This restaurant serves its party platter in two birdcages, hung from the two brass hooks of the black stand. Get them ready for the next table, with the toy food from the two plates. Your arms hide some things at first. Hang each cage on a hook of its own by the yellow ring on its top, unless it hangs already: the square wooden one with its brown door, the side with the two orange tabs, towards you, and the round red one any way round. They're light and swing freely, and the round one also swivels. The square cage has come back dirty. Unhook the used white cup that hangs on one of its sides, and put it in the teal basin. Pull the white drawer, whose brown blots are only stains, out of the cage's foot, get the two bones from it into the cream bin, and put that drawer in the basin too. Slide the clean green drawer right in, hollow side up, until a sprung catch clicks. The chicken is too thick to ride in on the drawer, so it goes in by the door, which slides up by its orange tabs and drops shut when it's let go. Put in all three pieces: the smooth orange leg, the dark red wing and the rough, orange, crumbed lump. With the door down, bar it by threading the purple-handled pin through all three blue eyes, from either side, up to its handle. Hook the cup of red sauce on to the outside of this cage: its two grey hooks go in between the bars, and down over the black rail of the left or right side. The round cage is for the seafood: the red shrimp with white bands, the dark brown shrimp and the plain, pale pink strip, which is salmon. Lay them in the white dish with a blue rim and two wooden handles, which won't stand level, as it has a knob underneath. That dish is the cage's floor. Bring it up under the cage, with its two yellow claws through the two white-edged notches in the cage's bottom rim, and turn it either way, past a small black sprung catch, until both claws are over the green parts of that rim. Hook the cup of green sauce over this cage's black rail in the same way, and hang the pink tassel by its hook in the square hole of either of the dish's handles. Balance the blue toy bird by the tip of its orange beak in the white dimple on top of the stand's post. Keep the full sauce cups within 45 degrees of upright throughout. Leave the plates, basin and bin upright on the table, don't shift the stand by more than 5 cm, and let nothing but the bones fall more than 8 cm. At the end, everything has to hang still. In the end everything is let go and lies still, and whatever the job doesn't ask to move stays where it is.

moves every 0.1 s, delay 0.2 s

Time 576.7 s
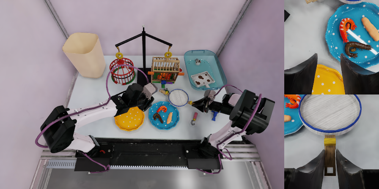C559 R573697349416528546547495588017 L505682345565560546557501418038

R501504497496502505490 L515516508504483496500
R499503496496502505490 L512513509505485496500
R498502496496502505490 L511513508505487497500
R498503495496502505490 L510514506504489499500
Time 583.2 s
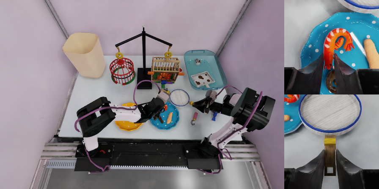C559 R574699350416526548549500587017 L523701346549561563578502437016

L515469520499482503490
L511490517497482506490
L512508515496483508490
L514513513496483507490
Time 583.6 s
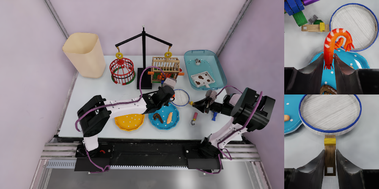C559 R574699350416526548549500587017 L532682356544555571586498449016

L515509512498485505490
L514508510499486503490
L510509507499489503490
L508509505500490503490
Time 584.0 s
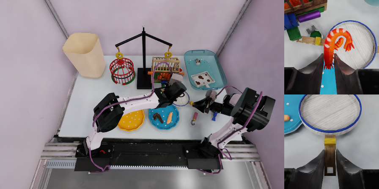C559 R574699350416526548549500587017 L541683362532557576593498462016

L506510502499492503490
L501508498499494504490
L500508497499496504490
L499508496500497504490
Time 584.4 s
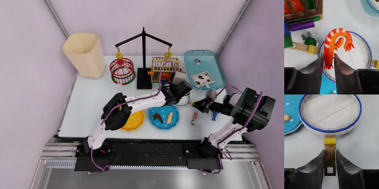C559 R574699350416526548549500587017 L546684366527556578595496470016

L501509497500497503490
L502510497500497503490
L501509497500498503490
L499508495500498504490
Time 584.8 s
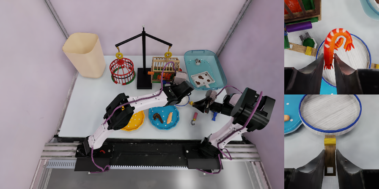C559 R574699350416526548549500587017 L547686367525556579596496472016

L496508494499499504490
L496506494500499504490
L496506494499499504490
L496506494499499504490
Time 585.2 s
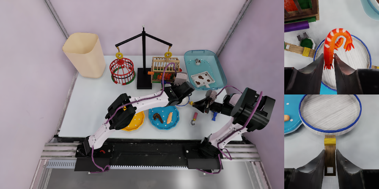C559 R574699350416526548549500587017 L548688367524556579596496473016

L496505494500499504490
L496505494500499504490
L496504494500499504490
L497504494499499504490
L497504496499500503490
L498502499
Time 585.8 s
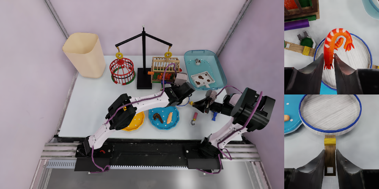C559 R574699350416526548549500587017 L548688367523556579596497474016

L498501501
L498500501
hold
hold
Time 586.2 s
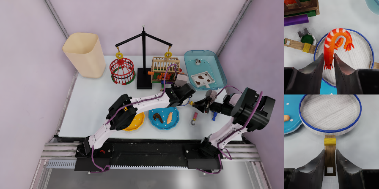C559 R574699350416526548549500587017 L547689366522557579597500474016

L499502501
L499504501
L498509503501499501490
L497513504
L497514504
L498516504
L498515504
L499514505502499500490
L499513506
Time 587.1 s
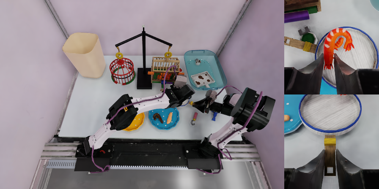C559 R574699350416526548549500587017 L546692366520558579597501474016

L499512506
L499512505
L498509505
L499507504
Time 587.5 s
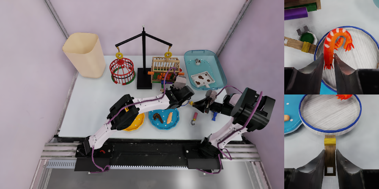C559 R574699350416526548549500587017 L546695366520557580597501475016

L499505504
L498505504
L498505504
L498506504
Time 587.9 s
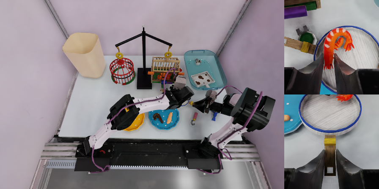C559 R574699350416526548549500587017 L546695366520557580597501475016

L498505504
L499503504
L499501503
hold
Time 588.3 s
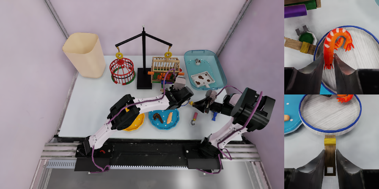C559 R574699350416526548549500587017 L546697367520556580597501475016

hold
hold
L501500497
L502500494500501501490
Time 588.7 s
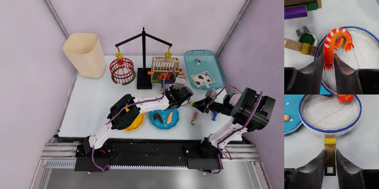C559 R574699350416526548549499587017 L546697367520556580597501475016

L501501492
L501502490
L500502489
L500501489
L499499491
R499498501 L500497493
R499498501 L501495494
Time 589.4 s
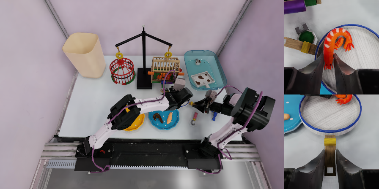C559 R575700349416527547549500587017 L546698366520556580597502475016

R499498501 L501494494
R499498501 L501494494
L501494494
L501495495500500499514
L501495495500500499511
L501495496499500499510
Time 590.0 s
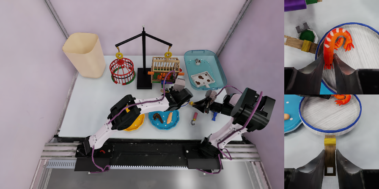C559 R575700349416527548549499587017 L545699366519556581597503475016

L501494496
L500494498
L500494499
L500494499
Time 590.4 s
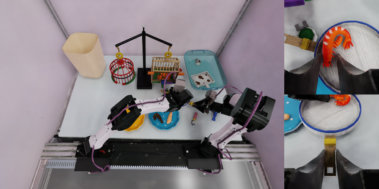C559 R575700349416527548549500587017 L545699365519556581597503475026

L501494500
L500491499
L498488498
L495482496499499500500
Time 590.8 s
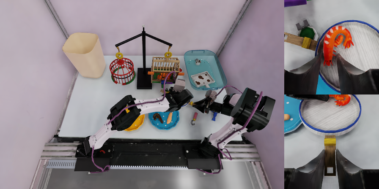C559 R575700349416527548549500587017 L545699364518557580597503476026

L493477494499497500500
L487474488498493499500
L484471483498489498500
L479474474497485497500
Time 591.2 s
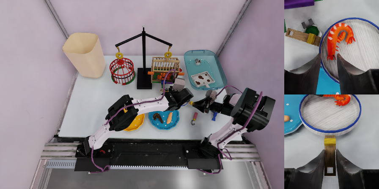C559 R574699350416526548550499587017 L543695363517558580597504476026

L476478468497482496500
L479486473498484497500
L477495472497482498509
L476502470497481499509
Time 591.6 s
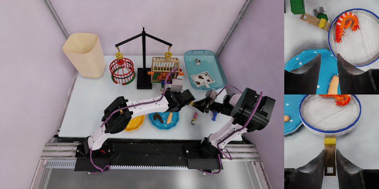C559 R574699350416526548550499587017 L538688354509562578599501487026

L477504471497482499507
L477505467497481498500
L478506465498480498500
L480504473499481497500
